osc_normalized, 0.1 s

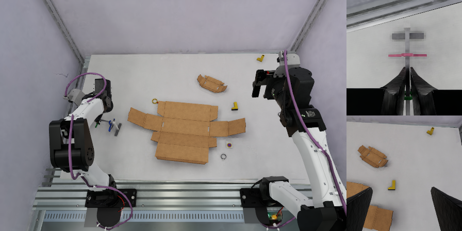R 339 -284 293, 94 4 -34, 5 -100 1, 85. L 332 429 78, 20 76 -61, 97 -25 0, 6. Camera -167 21 946, 50 4 -87, 0 -100 -4

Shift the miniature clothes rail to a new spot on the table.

[0.000, 0.000, 0.000, 0.000, 0.000, 0.000, -1.00, 0.002, -0.007, -0.002, -0.009, -0.013, 0.006, 1.00]
